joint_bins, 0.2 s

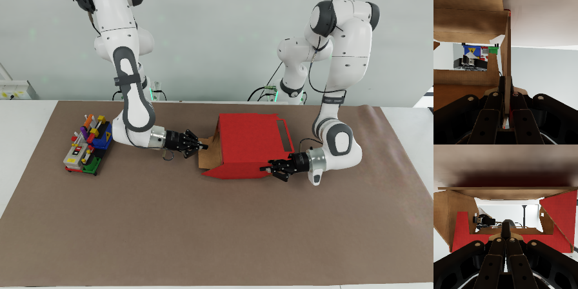R joints 15 13 1 -133 92 115 34, 458 -52 71, -2 94 -33, -100 -3 0, 0. L joints -1 24 -4 -120 -84 102 -39, 560 165 78, 5 -98 -20, 100 6 -5, 4. Camera 1059 -56 891, -60 5 -80, 3 100 4

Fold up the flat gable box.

127 134 127 141 123 127 136 0 128 128 128 128 128 128 128 0
